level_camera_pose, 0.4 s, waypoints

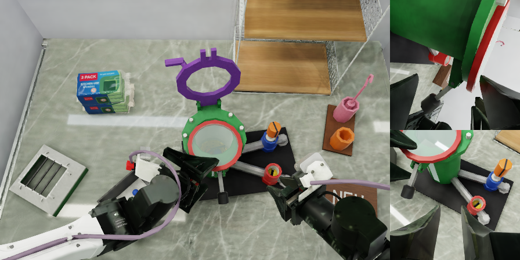R 154 668 190, -54 34 77, 82 0 57, 29. L 3 723 230, 50 48 72, 27 -88 40, 85. Camera 869, -3 90 43, 100 3 0
R538667298446534577582500557029 L501681308550548572527412540085

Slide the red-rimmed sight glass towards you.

R538667298446534577582500557030 L500682303550554567533416543085
